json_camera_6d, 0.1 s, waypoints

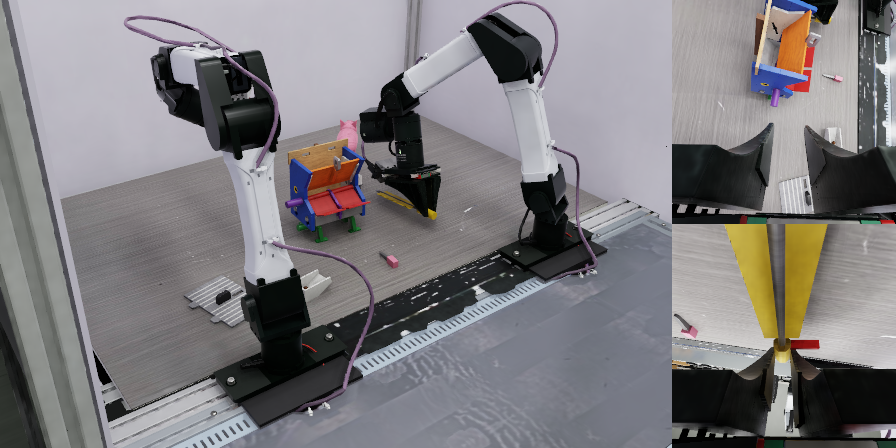R 187 -29 1454, 11 97 20, 76 -21 62, 16. L -134 -128 1306, 74 25 62, 61 15 -78, 35. Camera 745, 0 -86 -50
{"right": {"position": [0.187, -0.029, 1.454], "rotation": [-0.643, -0.088, 0.761, 0.759, -0.211, 0.616], "gripper": 0.016}, "left": {"position": [-0.134, -0.128, 1.306], "rotation": [0.289, -0.956, 0.039, 0.607, 0.151, -0.780], "gripper": 0.035}}

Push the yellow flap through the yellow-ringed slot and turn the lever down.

{"right": {"position": [0.194, -0.062, 1.442], "rotation": [-0.642, -0.092, 0.761, 0.759, -0.211, 0.615], "gripper": 0.000}, "left": {"position": [-0.134, -0.127, 1.306], "rotation": [0.293, -0.955, 0.037, 0.604, 0.156, -0.782], "gripper": 0.035}}
